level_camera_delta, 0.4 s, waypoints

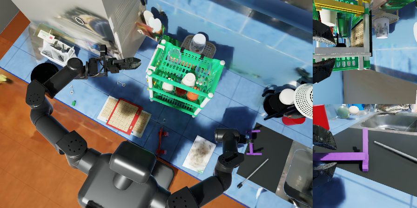R 627 1399 126, 80 60 -6, -60 80 5, 30. L -89 1018 517, 99 -1 13, 0 -100 -2, 33. Camera 1435, 0 96 27, 100 0 0

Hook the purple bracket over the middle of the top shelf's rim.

R500500499500499500470 L500500500500500500501
